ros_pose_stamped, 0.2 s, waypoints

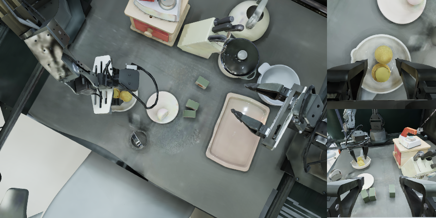R 5 -135 195, 3 94 -35, 99 -6 -9, 60. L -110 161 48, 8 -34 -94, -88 -47 10, 47. Camera -123 10 725, 4 2 -100, 46 -89 0
right_pose: {position: {x: 0.0045, y: -0.1346, z: 0.1945}, orientation: {x: -0.616, y: -0.542, z: -0.390, w: 0.419}}
right_gripper: {position: 0.0604}
left_pose: {position: {x: -0.1097, y: 0.1608, z: 0.0480}, orientation: {x: 0.850, y: -0.496, z: 0.122, w: 0.132}}
left_gripper: {position: 0.0466}

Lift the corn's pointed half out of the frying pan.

left_pose: {position: {x: -0.1121, y: 0.1554, z: 0.0389}, orientation: {x: 0.846, y: -0.508, z: 0.105, w: 0.126}}
left_gripper: {position: 0.0468}
